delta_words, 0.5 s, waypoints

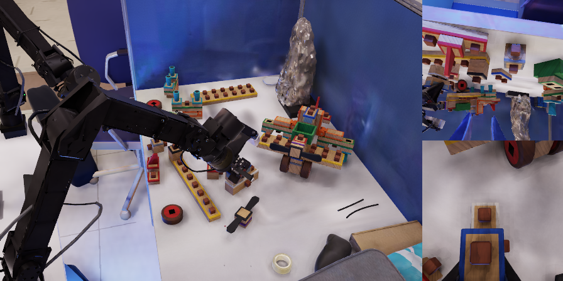R 70 685 727, 45 79 41, 68 -1 -74, 31. L -212 621 828, 72 69 9, -25 13 96, 20. Camera 740, 0 63 78, 100 0 0

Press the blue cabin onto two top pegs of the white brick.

R left 6 down 18 near 4 tipnear 2 tipleft 2 close 31 L right 1 open 1
